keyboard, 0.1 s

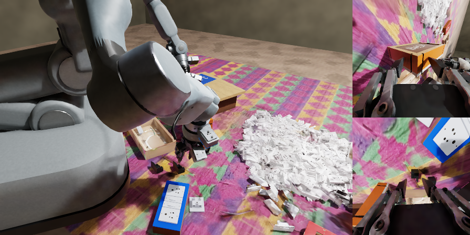R 33 583 670, -14 94 30, -88 2 -48, 43. L 78 523 1002, 23 70 -67, 22 -71 -67, 64. Camera 663, 0 51 86, 100 0 0

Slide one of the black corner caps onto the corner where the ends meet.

R> f2 L> d1 x6
